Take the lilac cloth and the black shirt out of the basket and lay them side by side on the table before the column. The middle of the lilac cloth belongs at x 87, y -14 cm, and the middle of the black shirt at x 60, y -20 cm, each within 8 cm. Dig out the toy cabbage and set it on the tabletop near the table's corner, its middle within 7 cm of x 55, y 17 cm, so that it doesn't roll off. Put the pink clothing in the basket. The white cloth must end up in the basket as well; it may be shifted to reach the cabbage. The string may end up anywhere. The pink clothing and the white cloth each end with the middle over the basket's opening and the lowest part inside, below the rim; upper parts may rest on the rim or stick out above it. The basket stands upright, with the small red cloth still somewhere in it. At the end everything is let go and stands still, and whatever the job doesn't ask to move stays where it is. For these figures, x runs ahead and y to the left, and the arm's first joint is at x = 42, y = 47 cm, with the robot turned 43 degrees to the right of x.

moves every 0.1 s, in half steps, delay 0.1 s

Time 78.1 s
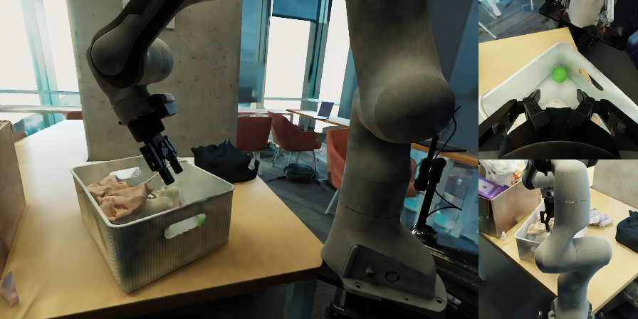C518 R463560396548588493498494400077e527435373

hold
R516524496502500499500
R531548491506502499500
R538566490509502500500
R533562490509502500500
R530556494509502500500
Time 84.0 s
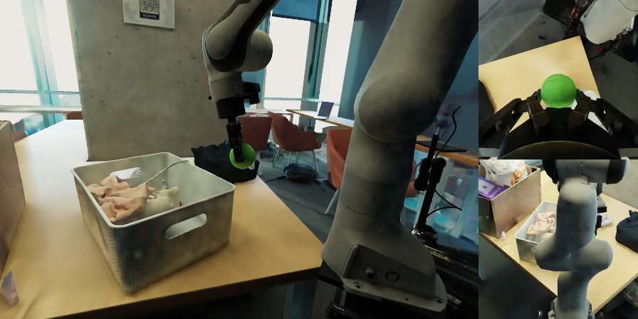C518 R505553417522597487494488401068e569425365

R540540534497500508490
R533548530
R522558522
R516560519
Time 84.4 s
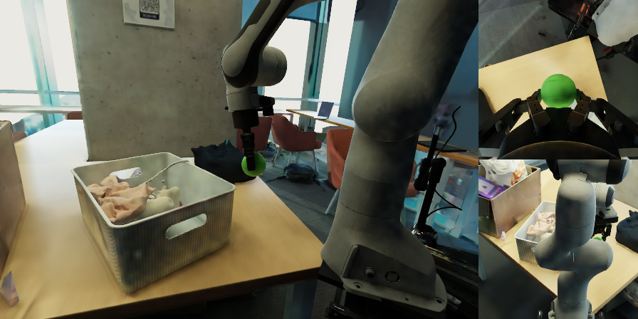C518 R513562424517597485494486401068e566425369

R513562512
R508564507
R502566504
R499566503
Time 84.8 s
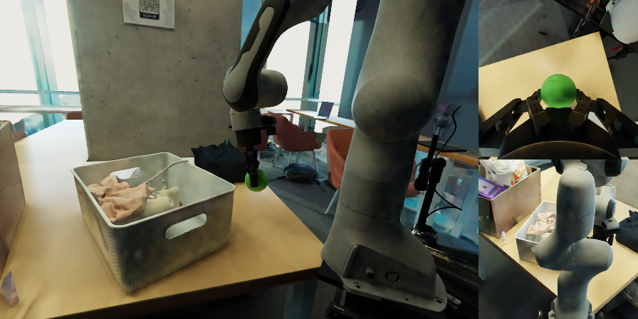C518 R515576426518597485494486401068e555427376

R496560500
R493550499
R493538499
R496518500
